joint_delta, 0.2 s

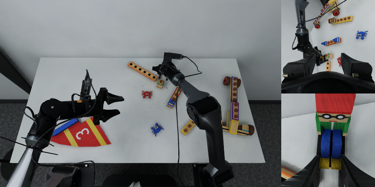R joints 24 134 -105 -28 42 50, 541 -132 36, 52 -9 -85, -15 -99 1, 32. L joints -6 62 -51 -62 64 -32, 230 92 282, 29 -81 -52, -58 28 -77, 53. Camera -4 14 884, 42 -1 -91, 1 -100 1

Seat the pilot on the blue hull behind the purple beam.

R497497503501499496483 L500500500500500500499
